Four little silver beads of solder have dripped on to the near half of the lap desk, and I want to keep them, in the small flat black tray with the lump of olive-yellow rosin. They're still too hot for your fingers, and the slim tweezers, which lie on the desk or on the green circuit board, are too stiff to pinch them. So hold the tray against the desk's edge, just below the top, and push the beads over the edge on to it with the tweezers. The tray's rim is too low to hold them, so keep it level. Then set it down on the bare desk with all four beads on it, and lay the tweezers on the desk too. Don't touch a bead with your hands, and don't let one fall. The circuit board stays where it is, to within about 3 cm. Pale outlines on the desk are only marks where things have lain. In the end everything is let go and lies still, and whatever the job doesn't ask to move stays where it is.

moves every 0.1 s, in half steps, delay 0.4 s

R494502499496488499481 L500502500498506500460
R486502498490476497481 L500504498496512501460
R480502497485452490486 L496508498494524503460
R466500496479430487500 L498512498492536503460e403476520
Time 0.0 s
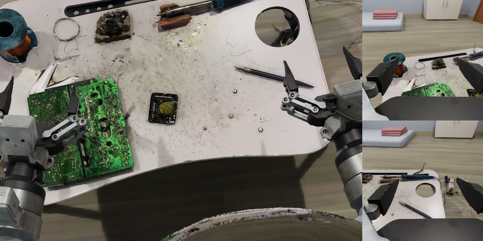C575 R549704335478526594597501523092e595678178 L447702323506526596600499494093e437679160

R476504499479420477500 L488516496491538505471e391472530
R474504501481418473500 L490518497491538507482
R475508503484418470500 L490518497491538507494
R472512500486416468500e571424715 L490516497491540507500
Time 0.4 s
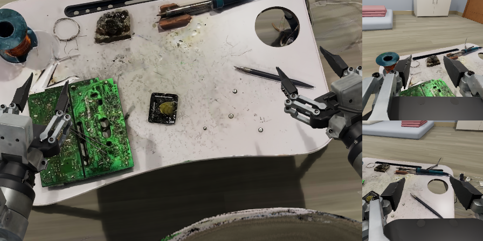C575 R541706332448538577584503555074e610674191 L449703322523530592597498476042e426677162

R473514503490416466500e522450706 L488520498491540507500
R473512505496418465500 L488520500493538509500
R465508504502418466500 L490522499493538509500
R459506505506416469500 L493522495493538509500
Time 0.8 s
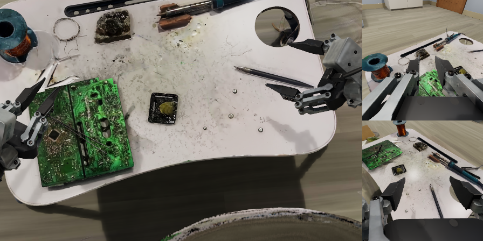C575 R534707329425556535542501591074e631664222 L449706321545536582588499452025e409672169

R457508503510416471500e426448668 L490524497493538509500
R457510503513416473500e437386663 L492524497493540509500
R468518500517414474500 L490526499493540509500
R470524500521414475500 L488526500495538509500
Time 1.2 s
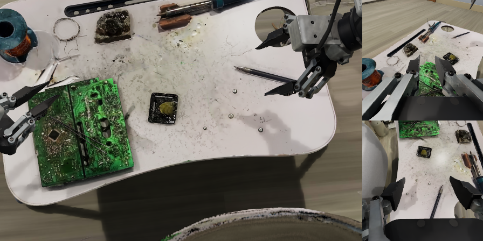C575 R527710326439577483473500596074e625656265 L449710319566544560567501426025e392666184

R466526498523414481500e403404598 L490528499495538511500
R464526497524412485500e401424578 L492526499496538512500
R466530498523412491500 L492524501499538510500
R460532495523412495500 L494528499497538510500
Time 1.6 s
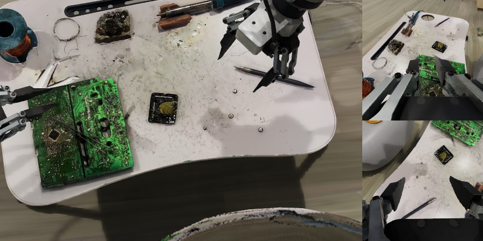C575 R518713325470588464421498561074e609640293 L449714318578551536541500409025e384664201

R461536493520412499500 L494530499496538512500e497488588
R455536488518410502500e432478526 L496528501499538510500e497480588
R455540488515410506500e395332535 L490530497500540512500
R461540489515408506500 L494532497500540512500
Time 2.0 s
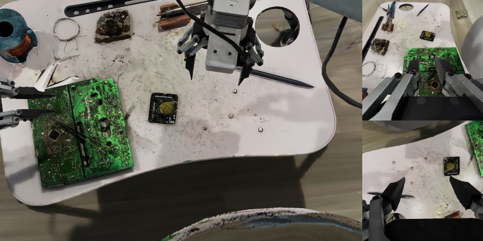C575 R511720325499596471400499500074e590628307 L448719316581558511513500401025e384664218

R485542506521394507500e290244485 L494532497500538512500
R503550510522376505500e338330477 L489536495500538512500
R508550501515370506500e394408480 L489536495502538512500e504432591
R502550484509370505500e435464490 L491534495502538512500
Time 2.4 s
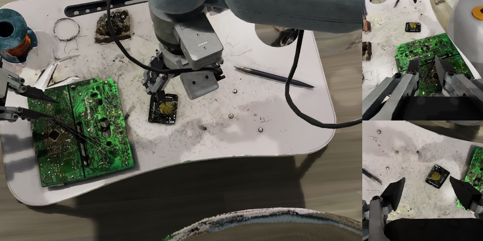C575 R498726322504598482411495454074e576619312 L448724315577563490487501401025e384661234

R501542478504398502500e460488495 L492524499501526508500
R497532477500426502500e472498496 L494516499501516506500
R500516484498466502500 L492508499501506504500
R501504494500492500500
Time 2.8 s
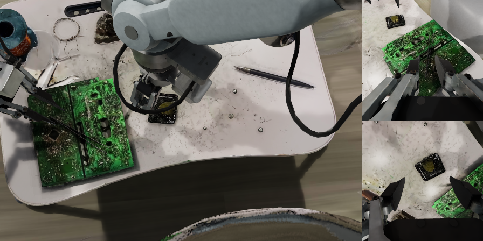C575 R491734325501600499458499409074e555596312 L447732313565569469456501410025e384648253

Le501492506
Le501492506
hold
hold
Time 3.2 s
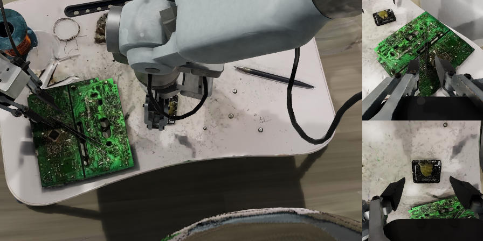C575 R490738322500600499489499401074e551595311 L446733313561571465450500413025e385645259

hold
hold
hold
hold
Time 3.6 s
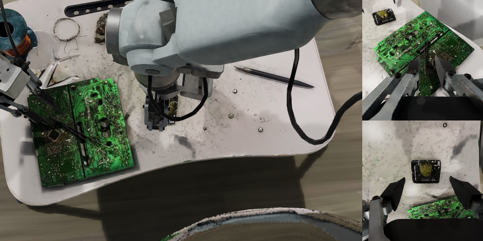C575 R491738322500600499490499401074e551595311 L446733313561571465450500413025e385644259

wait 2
R500506500 L504506501501502504500
R500510500 L506510501505502509500
R500514500 L510512499505502509500
R498514502500502502500 L508510497505502509500e493472507
R498510502 L504506499503502506500e495472509
R500504500
R500502502
hold
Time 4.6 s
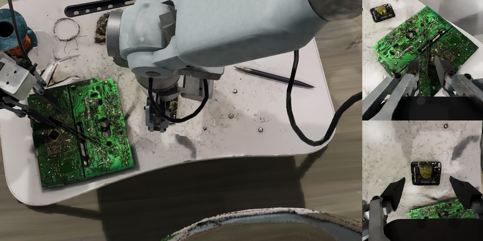C575 R491740322500600499490499401074e550596311 L448736314556576468449501414025e385642259

hold
hold
R498506500 L500506498
R500512500 L500510498
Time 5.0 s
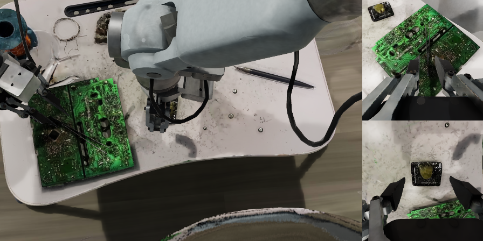C575 R491740322500600499490499401074e551597312 L448736313555577467449500414025e384640260

R500514500 L500514498
R500514502 L500516500e504490513
R498512502 L500514500e504486515
R500510500 L498510500
R498508500 L500508502
R500508500 L502508502
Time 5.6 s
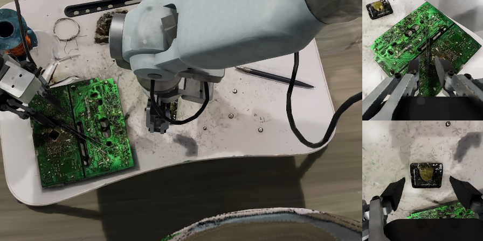C575 R491743322500600499489499401074e550598312 L448738313555577467449500414025e385640261

R498508502 L500510500
R500508502 L500510498e503488510
R500500500 L500500500
L500500500
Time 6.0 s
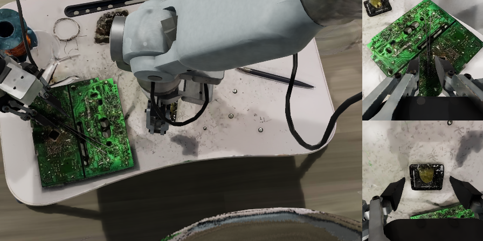C575 R491744322500600499489499401074e550600312 L448740313555577468449500414025e385638262

R500498500
R500496500
hold
hold
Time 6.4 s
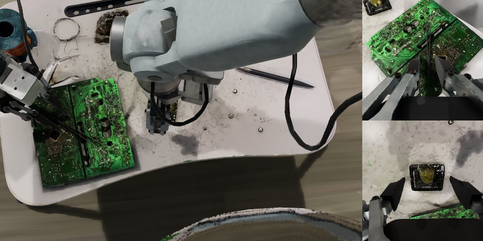C575 R491745322500600499489499401074e550600312 L448740313555577468449500414025e386637263

hold
L502504498
L502506498500498498500
L500508498
L498512498
L500500500
hold
L500498500
L498500500
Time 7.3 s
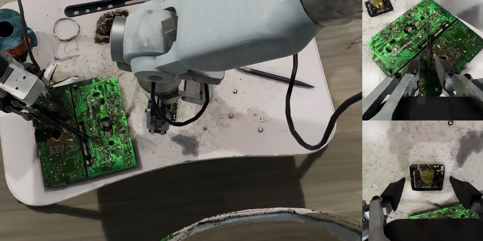C575 R491744322500600499489499401074e550600312 L449740314556576468449501414025e386637264

R500498500500500500472 L498500500500502498475
R500496500500500500472 L498500500500502498475
R500496500500500500479 L498502500500500500484
R502498500500500500491
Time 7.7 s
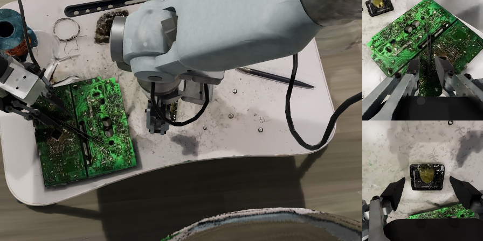C575 R491744322500600499489499401074e550599312 L449740314556576468450501414025e386637264

R500500500500500500491
R500500500500500500491 Le499490504
Le499490504
hold
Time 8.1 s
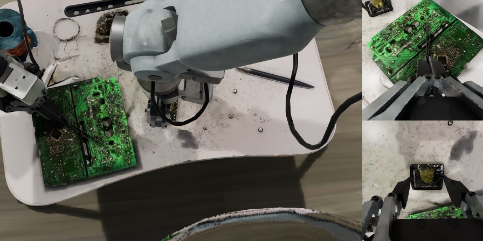C575 R491744322500600499489499401055e550599312 L449740314556576468449501414004e386637264

hold
hold
R500484500 L500486498
R500468498 L500470498
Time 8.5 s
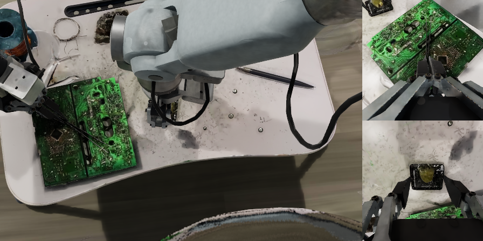C575 R491744322500600499489499401055e550598312 L449740314556576468449501414004e386636264

R514458484500522500490 L522466499502482502497
R531458466500540500490 L545472496503466504497
R552466442498560500490 L569482483501456504497
R562472427498576500490 L585488481501448504497
R569484420498580500490 L590492473501444506497
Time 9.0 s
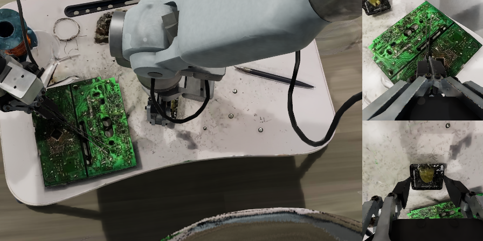C575 R492739322500600500485500401055e552596312 L449737314556577469452501412004e384634262

R571494420500580500490 L591490469501446506497
R577514419498582498490e591540498 L593488470499446506497
R577526417496582498490e599564499 L590490471497446506497
R561530417496574501490 L590490471498446504497
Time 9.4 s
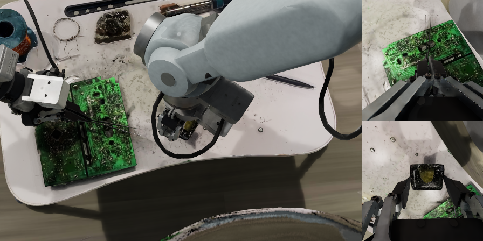C575 R503732309499600500434499425055e567593311 L463736313558581496493500400004e377631250

R552528428498564502490 L590492473498446504497
R538534454496540499490 L578498474498460504497
R523542475496520499490 L559504479498472502497
R508540497500508500490 L529516492498484500497
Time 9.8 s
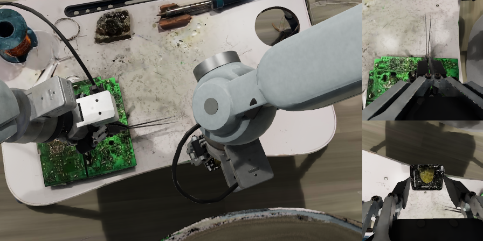C575 R516735297499600501405500469055e580597310 L477736310551584517531501405004e375634245

R506536503 L513522496e509494525
R501522504e502522502 L498516504e503480523
R502510502e506514499 L493506505
hold
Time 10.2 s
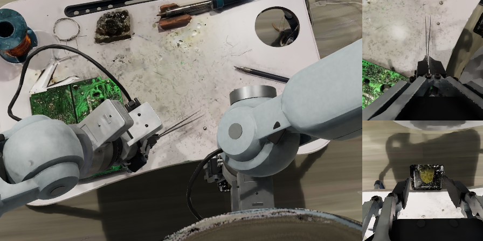C575 R522743290499600500400499495055e587606309 L491737306542586529556500417004e379644247

L499498504
L499498504
hold
hold
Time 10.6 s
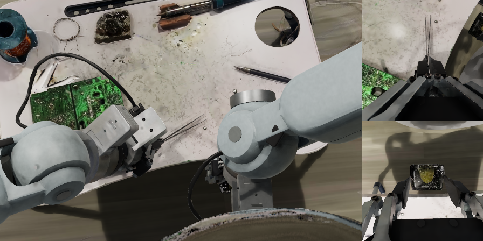C575 R522745290499600500400499495055e587609310 L491740306542586529556500417004e380643250

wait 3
R501500506
R500500512
R500500518
R498498514
R497498510
R497498506
R499498508
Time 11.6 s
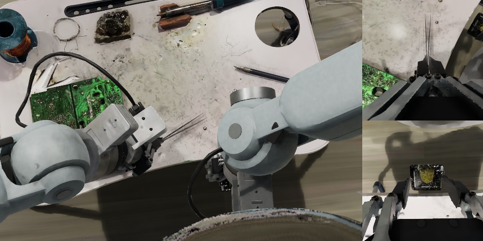C575 R523746291499600500400499495055e587609310 L491739306542586529557500418004e380643250

R499498508
R499498510
R497498510
R496498512
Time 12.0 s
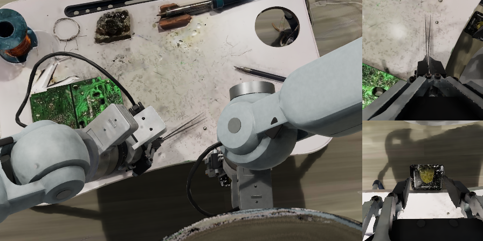C575 R523746293499600500400499495055e587609310 L491739306542586529557500418004e380643250

R496498514
R500500500500500500490
hold
hold
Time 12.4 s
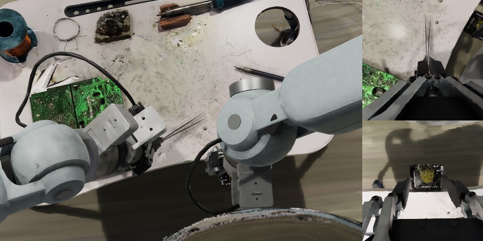C575 R523746293500600499400500495055e587608310 L491739306542586529557500418004e380643250

hold
hold
R500498502
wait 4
L500508498500502500497
L502516496500504500497
L511516477
L519510458e506490519
L528508441e507490523
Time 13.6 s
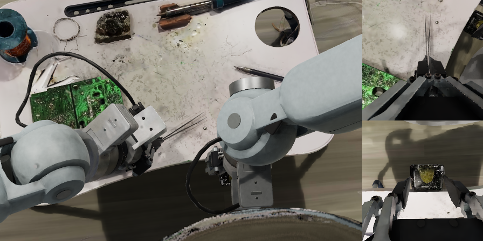C575 R523746293500600499400499495055e587608309 L491739307542586529557500418004e380643250

L530506441
L532504442
L532504440
L530504441e513502522
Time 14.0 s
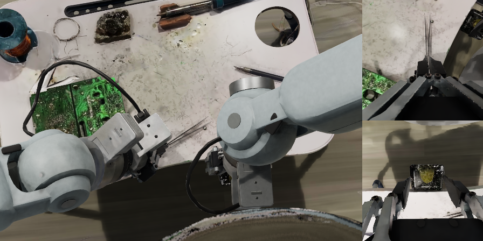C575 R523745293500600499400499495055e587608309 L493741303542586530556501417004e381643252

L527504445e514496530
L516490472498504500497
L507478491498506500497
L501480540500522502497
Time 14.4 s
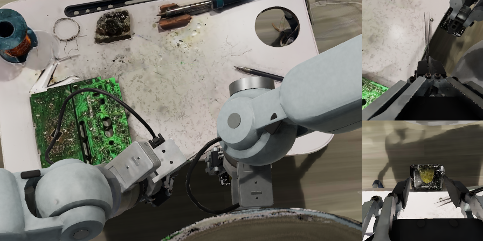C575 R523745293500600499400499495055e587608309 L500742292542586529556500417004e383645254

L501492575499536504497e518430565
L493500614501542504497e535418585
L486504621501546506497
L480506622501540508497
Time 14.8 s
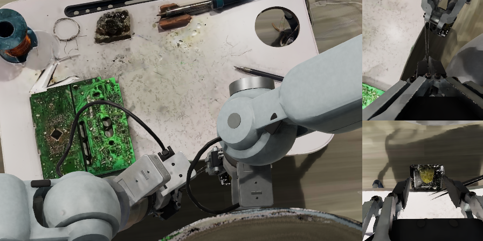C575 R523745293500600499400500495055e587608309 L502740290544586526552499414004e385642259

L486504611501536506497
L486508579501524506497
L485512551501512504497
L492512517500506502497
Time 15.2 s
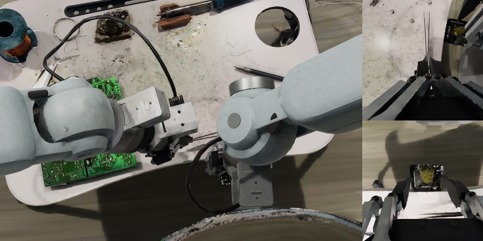C575 R523745293500600499400500495055e587608309 L503738311549587508518499402004e392628274

L493508505e509492507
L496504498e505492505
L496502498
L496502498
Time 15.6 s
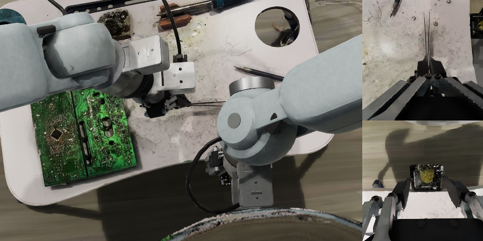C575 R523745293500600499400500495055e587608309 L502739322548588503505500400004e399624282

L496504498
L496504498
L496504498
L499512492500504502497
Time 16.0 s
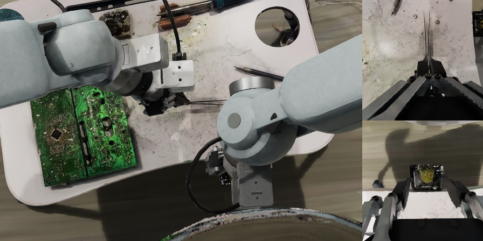C575 R523745293500600499400500495055e587608309 L502739323547588503505500400004e400623283

L500520486500508502497
L501516462498506500497
L497508441
L497506425
L500506421
L500506421
L500504421
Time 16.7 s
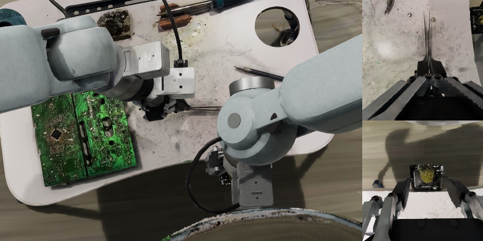C575 R523745293500600499400500495055e587608309 L502741318547588502502501400004e399623282

L500504434
L501502446
L499490474
L499478492e499474504
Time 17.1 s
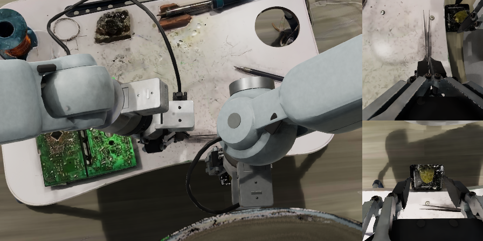C575 R523745293500600499400500495055e587608309 L502742306547588502502501400004e395624278

L501482542500500502497e518472520
L504492581499500504497
L502498611501496504497
L501498621503496504497
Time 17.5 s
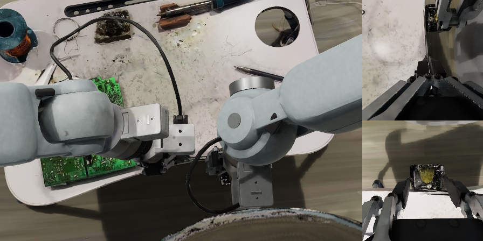C575 R523745293500600499400500495055e587608309 L502741299547588501502500400004e394624277

L499500615
L500498613501496504497
L498502580
L499504552
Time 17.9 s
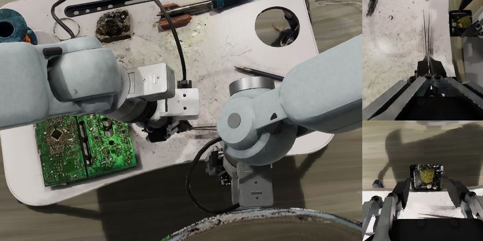C575 R523745293500600499400500495055e587608309 L503739317545589501502500400004e401620283

L497506520
L499504504
L501502496
L501502496
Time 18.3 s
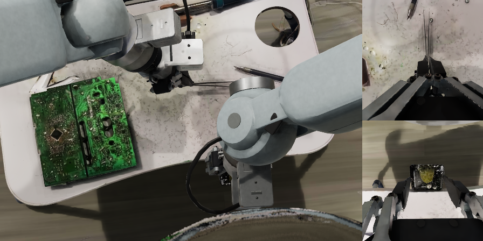C575 R523745293500600499400500495055e587608309 L504739332544590502503501400004e407620288

L501502496
L501502496
hold
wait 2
L501508496
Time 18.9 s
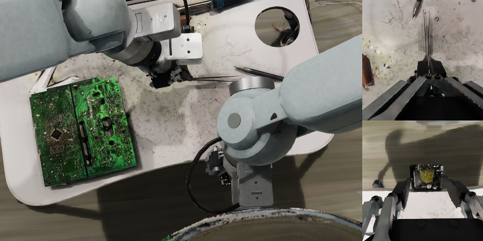C575 R523745293500600499400500495055e587608309 L503740334543590502504501400004e408621289

L503516490
L502512470
L501506448
L498504433
L501504430
L501504428
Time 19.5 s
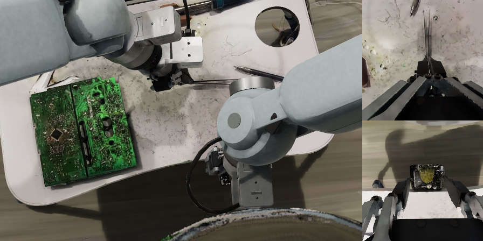C575 R523745293500600499400500495055e587608309 L504741332544590502504501400004e408622289

L499504427
L499504429e487492490
L501504430e491490493
L499502431
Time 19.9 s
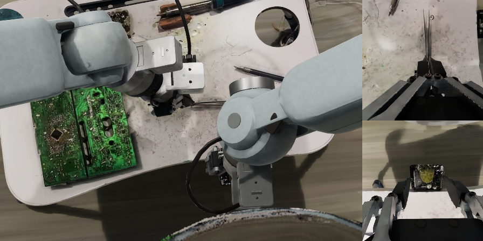C575 R523745293500600499400500495055e587608309 L504741320544590503504501400004e403622286

L499502431
L500502439
L500502450
L499490474498504502497e505476507
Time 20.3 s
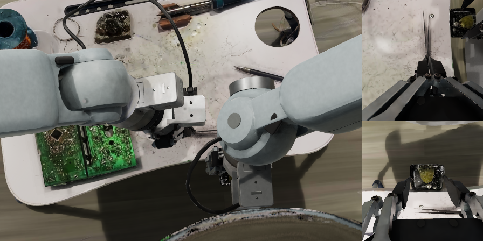C575 R523745293500600499400500495055e587608309 L505742307544590503504501400004e400621283

L501478492e511462511
L516480534502518502497
L529494556500532502497
L534500595503540504497
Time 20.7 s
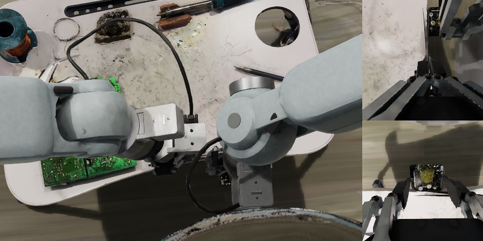C575 R523745293500600499400500495055e587608309 L505742297543590501503499400004e400620283

L536500611505542507497
L534500609505538507497
L530500599505534505497
L517504571504522502497e548524518
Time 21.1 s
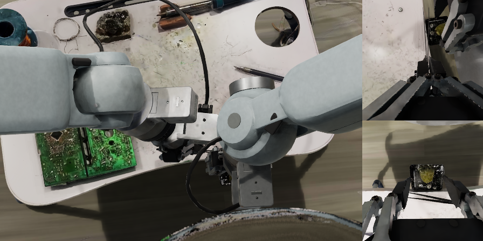C575 R523745293500600499400500495055e587608309 L511739305542590490481498402004e411615290

L506508547504510502497e521530507
L503508521
L505500509
hold
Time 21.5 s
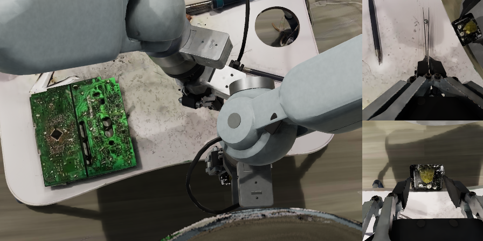C575 R523745293500600499400500495055e587608309 L518739322536592483456500410004e427614298

hold
hold
L505502505500512500497
L513502508500522500497
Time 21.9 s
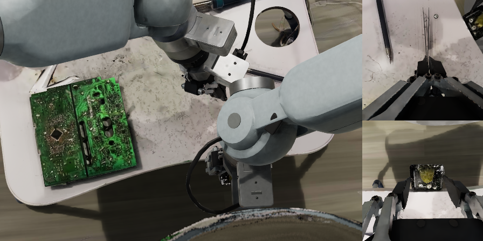C575 R523745293500600499400500495055e587608309 L518740324535592483455500411004e430617299

L515508512500522500497
L509514511500520502497e524536503
L489514493500510502497e487532494
L481506473
L465504457
L464504447
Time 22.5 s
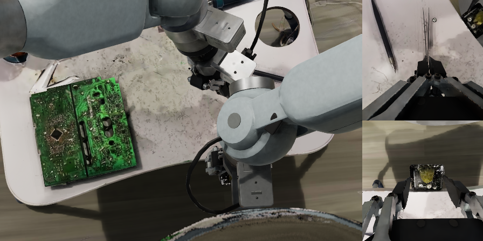C575 R523745293500600499400500495055e587608309 L520741325531592477441500420004e433619300

L463504445e442504478
L463504445e443508477
L472502452
L479500461
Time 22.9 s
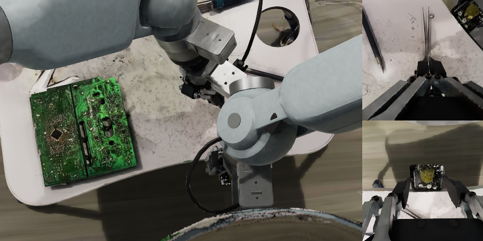C575 R523745293500600499400500495055e587608309 L516742320532592477441500419004e429621298

L482488480
L485476494
L457482521499508496497
L427492537495514493497
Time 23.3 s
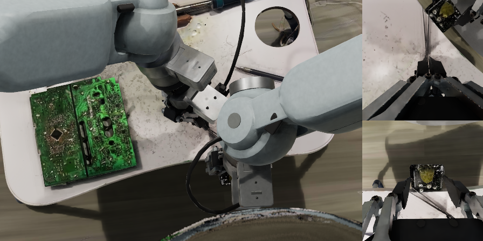C575 R523745293500600499400500495055e587608309 L510742311532592476441500420004e419621295

L406504555497512496497
L410504557497512496497e476520485
L439512539496506498497e485526490
L469518524
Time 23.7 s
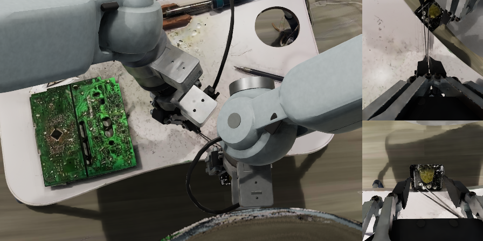C575 R523745293500600499400500495055e587608309 L502739311533590472435500424004e414620293

L489512509
L496504503
hold
hold
